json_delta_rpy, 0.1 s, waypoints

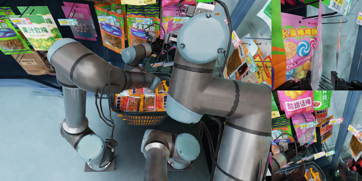R 260 -173 823, 71 -29 -64, -38 -93 0, 70. L 578 -189 576, 56 -80 -21, -81 -59 7, 44. Camera -154 24 1172, 55 -1 -84, -2 -100 0

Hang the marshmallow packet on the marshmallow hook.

{"right": {"position": {"x": -0.4, "y": -0.5, "z": -0.8}, "rotation": {"roll": -0.1, "pitch": 0.0, "yaw": 0.4}}, "left": {"position": {"x": 5.8, "y": -10.1, "z": 0.0}, "rotation": {"roll": -1.4, "pitch": 2.0, "yaw": -4.2}, "grip": 0.03}}
